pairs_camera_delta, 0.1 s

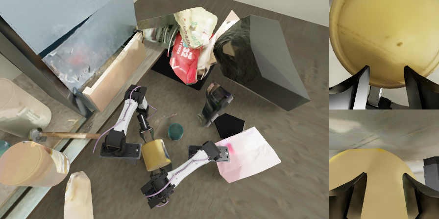R -57 434 1110, -23 -1 97, -92 32 -22, 52. L -108 223 1133, 31 94 12, 94 -32 15, 49. Camera 1234, -1 -46 -89

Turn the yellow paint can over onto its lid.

R: position x=+19 y=-14 z=+18 rotation rx=+3.0 ry=+2.1 rz=-0.1 grip=+1 | L: position x=-5 y=+0 z=+11 rotation rx=+1.8 ry=-1.4 rz=+0.3 grip=-1
